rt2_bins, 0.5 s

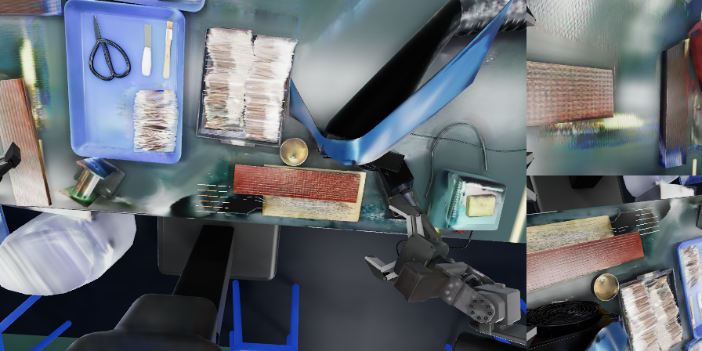R 210 -395 233, 15 52 -84, 96 -26 0, 104. L 297 450 80, 64 8 -76, 11 -99 -1, 104. Camera 447 -154 797, -25 -2 -97, 7 -100 1

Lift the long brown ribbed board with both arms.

0 128 128 128 128 128 128 5 120 131 117 128 128 128 5
